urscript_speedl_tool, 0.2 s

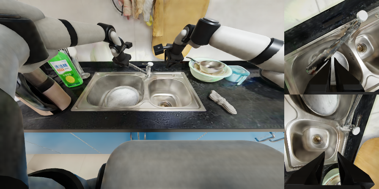R 141 251 483, -20 93 31, -13 -34 93, 35. L -101 301 556, 23 86 46, 88 1 -47, 8. Base. Camera 426, 0 72 70, 100 1 0

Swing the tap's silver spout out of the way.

speedl(in_tool([0.037, 0.053, 0.020, -0.01, -0.04, 0.02]), a=5) # right
rq_move(156) # right
speedl(in_tool([0.009, -0.035, 0.024, -0.01, -0.02, 0.00]), a=5) # left
rq_move(231) # left
set_base([0.000, 0.000, 0.00])
